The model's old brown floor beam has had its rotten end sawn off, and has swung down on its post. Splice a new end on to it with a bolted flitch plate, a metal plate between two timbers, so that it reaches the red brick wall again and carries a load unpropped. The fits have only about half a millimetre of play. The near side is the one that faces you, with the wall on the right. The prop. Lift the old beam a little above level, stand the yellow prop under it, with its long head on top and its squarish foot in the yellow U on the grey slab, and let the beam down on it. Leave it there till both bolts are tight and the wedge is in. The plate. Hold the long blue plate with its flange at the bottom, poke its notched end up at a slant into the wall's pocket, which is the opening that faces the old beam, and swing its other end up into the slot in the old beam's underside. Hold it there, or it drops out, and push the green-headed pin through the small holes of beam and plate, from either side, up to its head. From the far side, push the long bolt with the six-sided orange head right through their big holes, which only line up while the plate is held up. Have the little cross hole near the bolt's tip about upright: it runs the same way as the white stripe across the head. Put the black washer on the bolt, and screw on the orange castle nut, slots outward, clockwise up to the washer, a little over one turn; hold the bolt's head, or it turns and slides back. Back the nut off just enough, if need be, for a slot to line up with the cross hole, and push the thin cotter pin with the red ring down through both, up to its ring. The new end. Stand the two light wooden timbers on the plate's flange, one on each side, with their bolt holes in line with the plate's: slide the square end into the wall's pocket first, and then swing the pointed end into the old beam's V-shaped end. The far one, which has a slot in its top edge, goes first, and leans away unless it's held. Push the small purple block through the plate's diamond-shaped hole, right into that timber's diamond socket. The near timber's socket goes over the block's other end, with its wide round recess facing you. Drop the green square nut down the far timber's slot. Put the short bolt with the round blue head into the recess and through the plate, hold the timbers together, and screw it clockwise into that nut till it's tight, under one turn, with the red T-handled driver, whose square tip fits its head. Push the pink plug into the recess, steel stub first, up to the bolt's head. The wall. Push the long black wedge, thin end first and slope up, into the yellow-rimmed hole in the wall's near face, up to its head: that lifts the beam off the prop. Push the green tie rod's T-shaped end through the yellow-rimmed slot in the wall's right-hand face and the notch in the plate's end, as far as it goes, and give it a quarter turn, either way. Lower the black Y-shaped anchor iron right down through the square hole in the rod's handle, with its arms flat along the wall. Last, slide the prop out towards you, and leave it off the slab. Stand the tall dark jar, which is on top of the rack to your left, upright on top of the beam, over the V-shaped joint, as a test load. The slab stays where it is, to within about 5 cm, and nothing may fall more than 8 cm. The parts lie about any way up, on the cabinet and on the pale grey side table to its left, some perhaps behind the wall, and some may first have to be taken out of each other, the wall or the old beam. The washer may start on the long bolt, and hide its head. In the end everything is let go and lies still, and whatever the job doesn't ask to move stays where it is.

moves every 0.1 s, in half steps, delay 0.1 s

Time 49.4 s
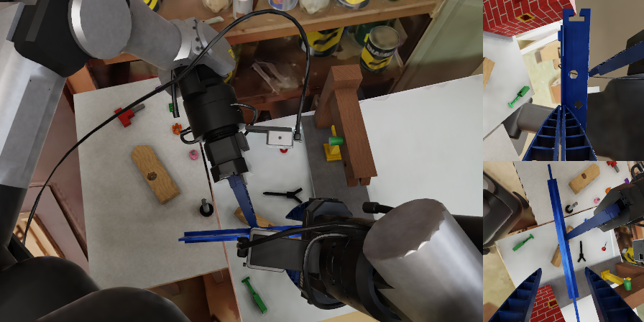C566 R518640284469589533511469595060e531527215 L506650290526526407491405471003e454581332

R500500500500500500464 L514478491501520506498e511520499
R500500500500500500464e511502495 L515472491498510501498
R500500500500500500478e513502494 L513468490
R496498502501500502495 L510470489
L506480493
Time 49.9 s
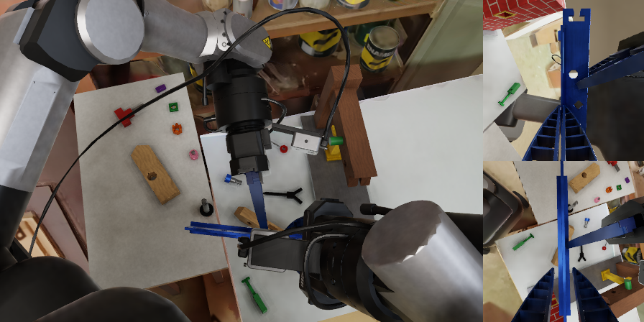C566 R518640284469589533511469595024e532527215 L509644287515527405492404472003e457583331

L504492498e491500504
Le491504504
hold
hold
hold
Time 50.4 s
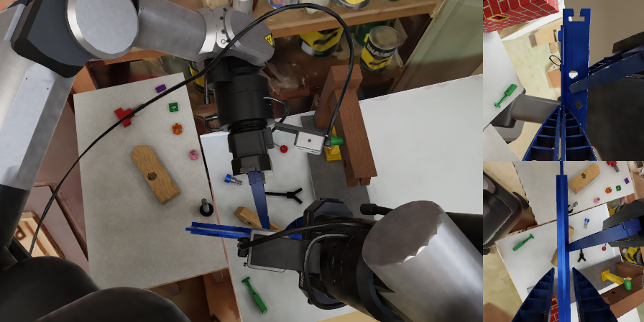C566 R518640284469589533511469594024e532527215 L510643287515527405491404472003e456582331

R500500500500500500476
R500500500500500500476
R500500500500500500490
hold
hold
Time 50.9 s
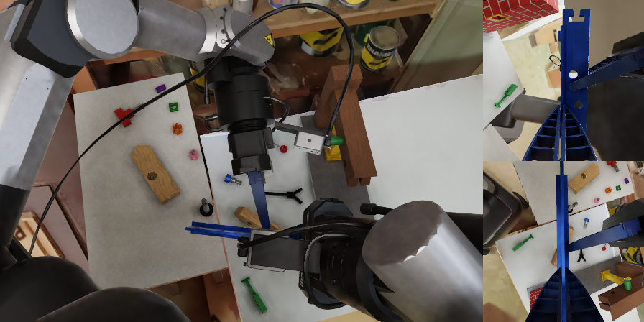C566 R518640284469589533511469594004e532527215 L510643287515527405491404472003e456582331

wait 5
L500500500500500500515
L500500500500500500515
L500500500500500500511
hold
hold
hold
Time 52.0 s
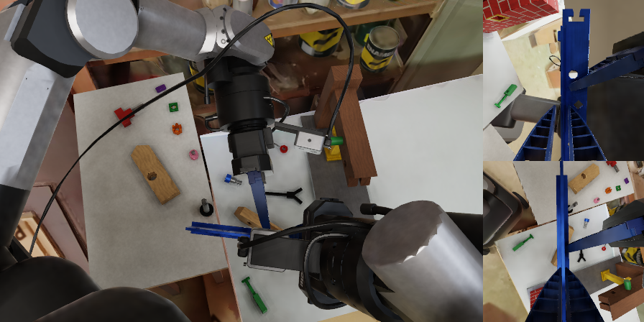C566 R518640284469589533511469594004e536528210 L510643287516527405491404472017e453582332

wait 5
R515478491512510512497 L497494517
R532458483524518526497 L493490537
R552446475530528536497 L490490536514486491500
R563440475534532539497 L488494530525474484500
R580450473538534533497 L483484521534470479500
R594456475541536527497 L480486523540466477500
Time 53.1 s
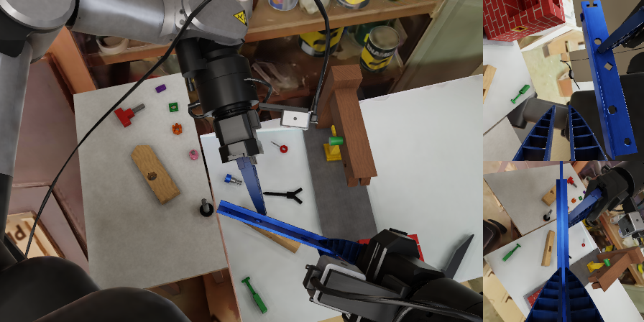C566 R533627279459565564541451577004e554538183 L508641295534540415489412454018e433579334

R609474482539540517497 L478484524539464475500
R617488489537540507497 L478484524539464475500
R609498497528536498497 L476486525537464476500
R603504507523534493497e509570454 L479486525536464474500
R582508519515530491497 L480490532536462472500
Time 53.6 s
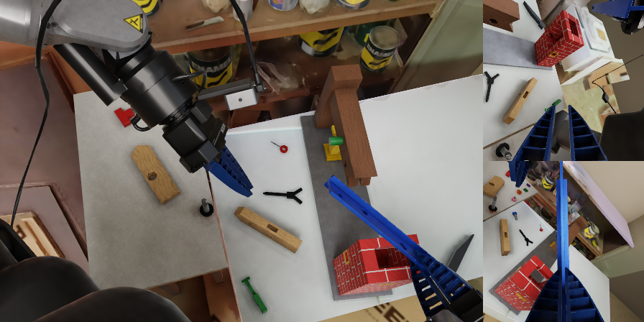C566 R562624276483541590563435542004e563561156 L503638304569554452494438422018e400571325

R564514527506526490497 L479492534534464469500
R530506526501514493497 L486504535524474471500
R509500520500506496497 L490514536511482477500
R500500518498502496497 L503518534507488481500
R500500520496502497497 L511518532504492485500
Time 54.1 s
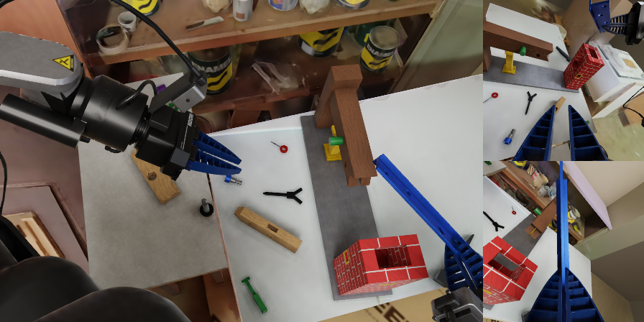C566 R571628281498541591564431532004e567572156 L500639314589541479499456410018e383576315

R491500533489502496497 L509510515501496493500
R484502545485502496497 L504502503
R459498563478498495497
R448502573471498496497
R427496585466494498497
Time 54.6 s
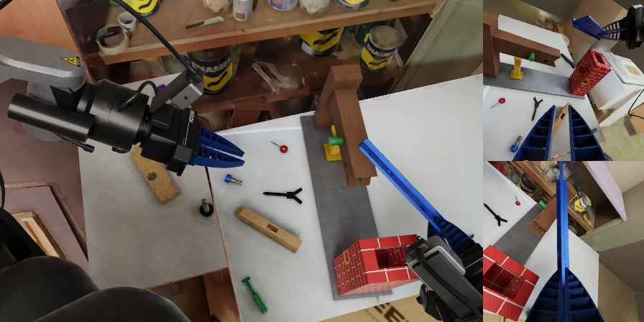C566 R565632292502559581564437544004e574580173 L501641316590538481500456410018e383578316

R418502588461492501497
R408508590458492504497
R409520583452494507497
R420544564451500512497
R435564546450508515497
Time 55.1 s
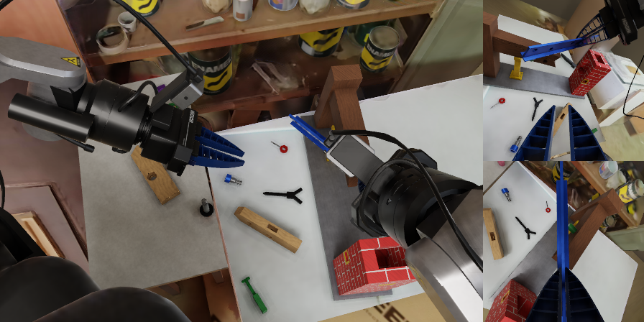C566 R544639311494587548565467568004e574585215 L501641316590538481500456410018e383578316

R465592510455516517497
R483604488460522519497e463514557
R501592475469520515497e480508527
R511564481481514507497
R506530490491508504497
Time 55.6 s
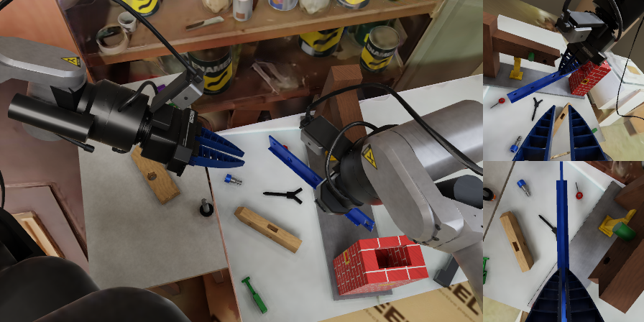C566 R539661309485597520578499563004e565588233 L501641316590538481500456410018e383578316

R502512495
hold
hold
L503506505502500495513
L507512510504498489513
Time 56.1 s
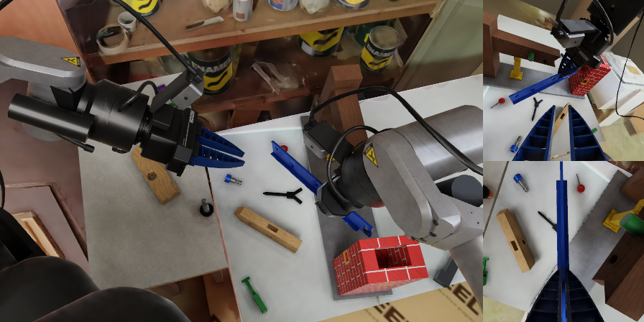C566 R539663309485597519578500562004e564588234 L501641316591537481498457410023e384579317

L511512515500500491508
Re500478500 L513510514499504494500
Re500474500 L521508517505506496500
R508496503 L527508514505506496500
R520500491499516498497 L544510519510504493500
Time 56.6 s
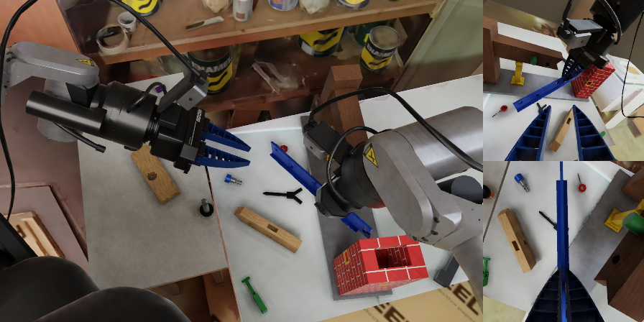C566 R539663308485597518578501562004e565586233 L505645320592533479493460409030e387588321

R536504478497530499497 L558514525518502491500
R545508470496536497497 L580520533529496491500
R543510469496538497497 L595526537535490490500
R541512470494538496497e511480481 L598524534534490488500
R544514471489540496497e503478492 L592526532534488488500
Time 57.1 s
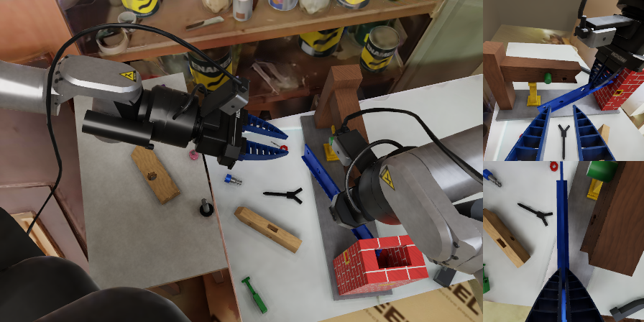C566 R549665301492598518595502532004e568584228 L525651329595530492496486401030e397604326

R537506485492536497497 L572522526526490490500
R530500499497534499497 L553516515517494494500
R517496503500520500497 L527508511508496498500
R509496500 L508500503
R503498501
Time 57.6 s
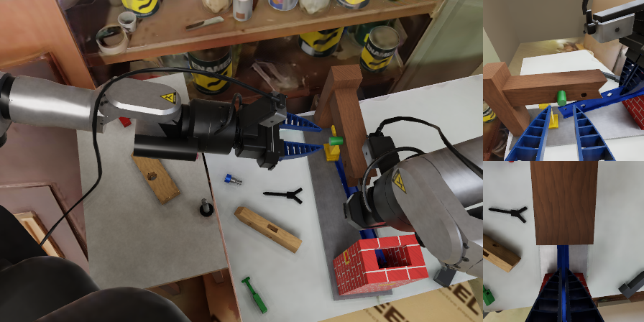C566 R555666299496599516600502510004e568582227 L537655332597526501500501400030e407616327

hold
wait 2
L518506500
L538512500
L539508499
L529506500
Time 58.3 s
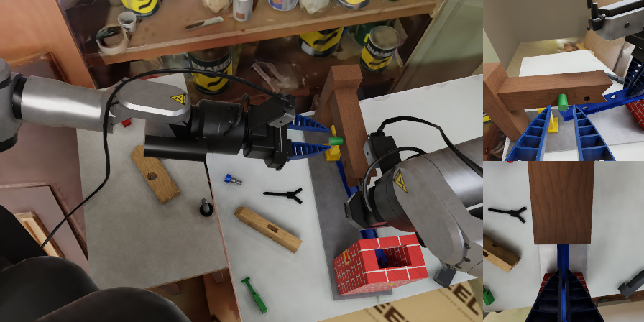C566 R555666299497599516600502510004e568582227 L542656333597526501500500400030e410617328

L522506501
L520506500
L511502499
L504500500
L502500499500500500470
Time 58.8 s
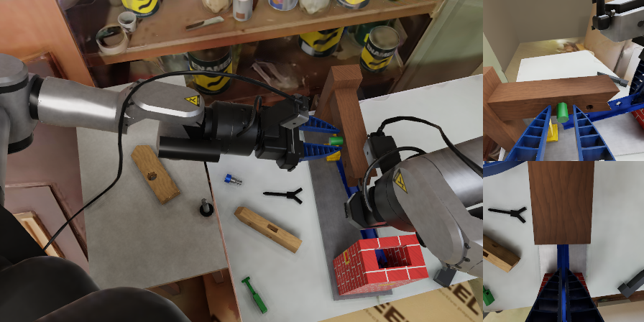C566 R555666299497599516600502510004e568582227 L545657333597526501500501400030e414619329

L502500499500500500470
L502500499500500500483
L502500499500498500485
L502500499500498500485
L500500500500500500485
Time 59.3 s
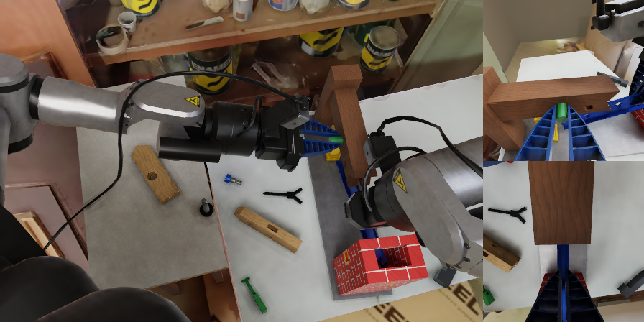C566 R555666299497599516600502510004e568582227 L545657333597526501501501400016e414618329

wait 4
L497500499
L495500498
L491500500
L488502499
L490502498
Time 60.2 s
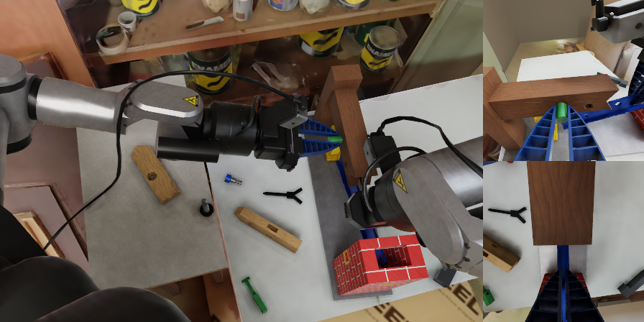C566 R555666299497599516600502510004e568582227 L544657333597525501501500400016e413618329

L490504498
L490502498
L488502499
L488502499
L491502500
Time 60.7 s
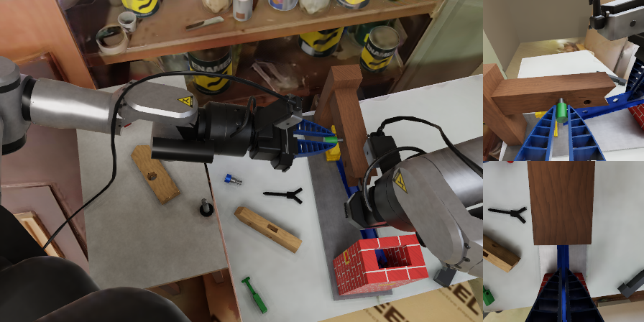C566 R555666299497599516600502510004e568582227 L542657332597526501501500400016e412618328

L493502499
L490500498
L490500498
L488502499
L488506497
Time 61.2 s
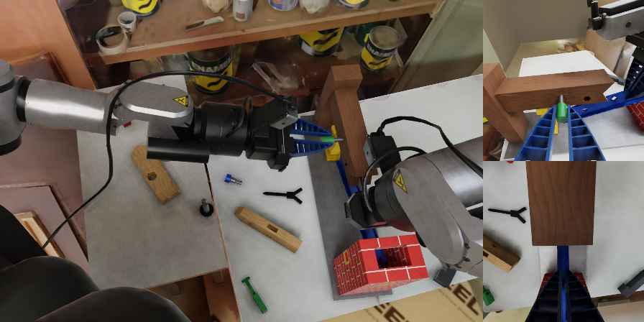C566 R555666299497599516600502510004e568582227 L541656333597525501501500400016e410618328

L500500500
L500500500
hold
hold
hold
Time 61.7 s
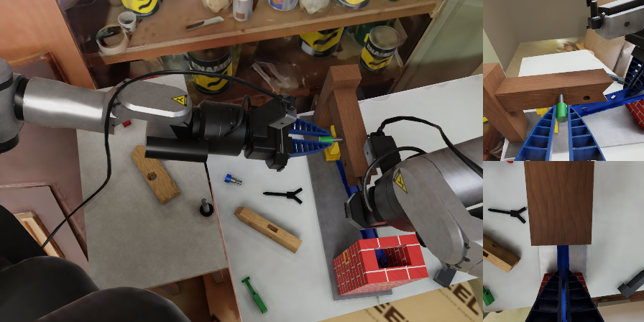C566 R555666299497599516600502510004e568582227 L540657332597526501501501400016e410618328

hold
L497500499501498497490
L496502500
L493506499498498496490
L490508498
L488510499
L500500500
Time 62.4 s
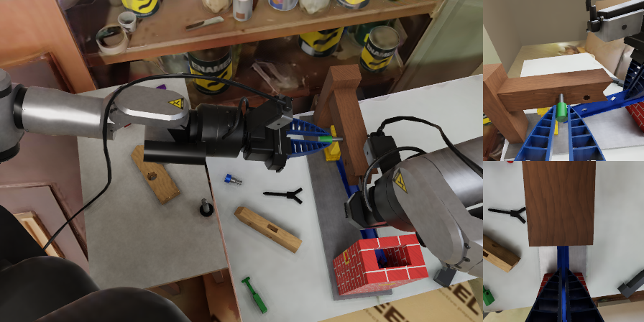C566 R555666299497599516600502510004e568582227 L540656332597523502502500400015e408621326

L500500500
hold
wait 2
L500502500
L503504501
L503506501
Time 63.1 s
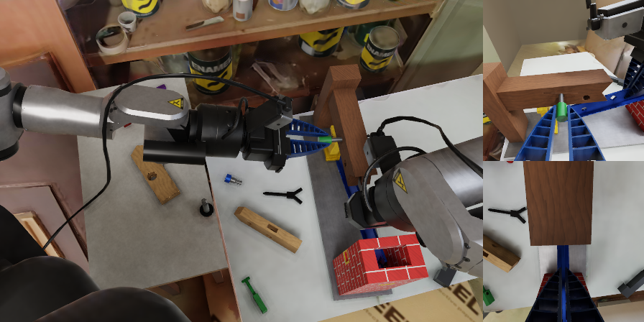C566 R555666299497599516600502510004e568582227 L540657332597524502502500400015e408620326

hold
hold
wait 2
L498500501
L496500500
L493500499
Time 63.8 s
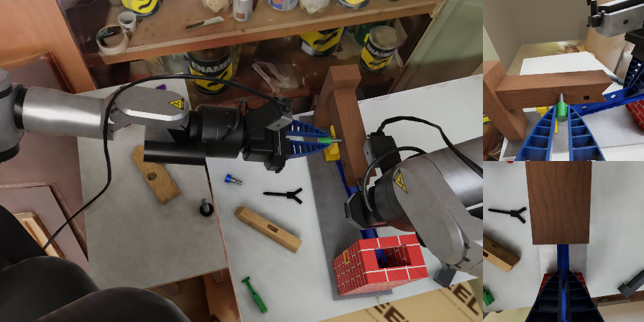C566 R555666299497599516600502510004e568582227 L540657332597523502502500400015e408621326

L500500500
L500500500
hold
hold
hold
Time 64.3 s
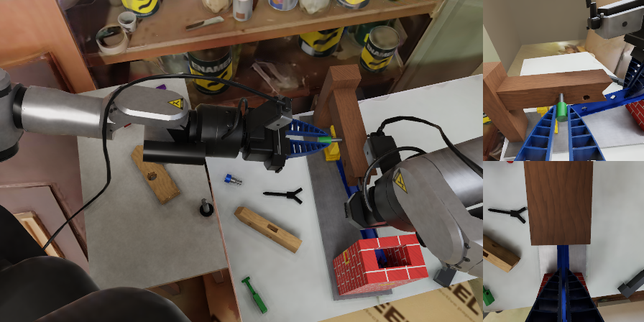C566 R555666299497599516600502510004e568582227 L540657332597523502502500400015e408621326

hold
L500500500499494498490
L500502500499490498490
L500502500500488500490
L500502500500488500490
L500502500502494499490
hold
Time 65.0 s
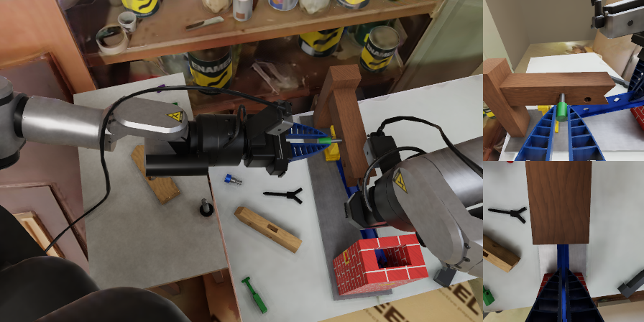C566 R555666299497599516600502510004e568582227 L540657332597523510510500401015e408623324

hold
hold
L496500502
L495500503
L492500502
L491500500
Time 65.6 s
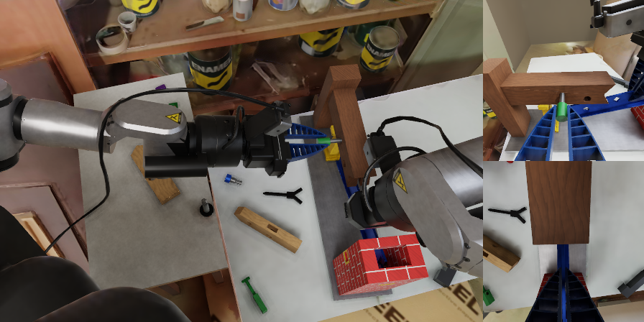C566 R555666299497599516600502510004e568582227 L539657332597523510510500401015e407624324

L491500500
L494500501
L494500501
L492500502
L490500502
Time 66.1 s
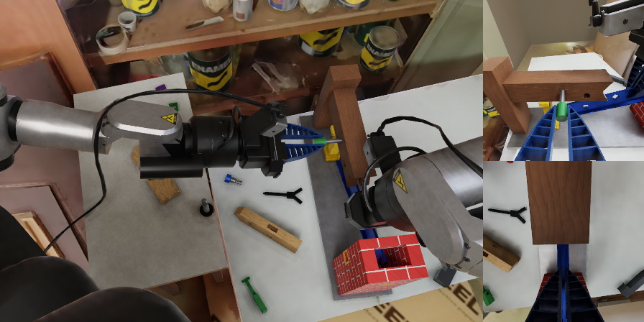C566 R555666299497599516600502510004e568582227 L537657332597523510510500401015e405624323

L492500502
L492500502
L491500500
L489500501
L492500502
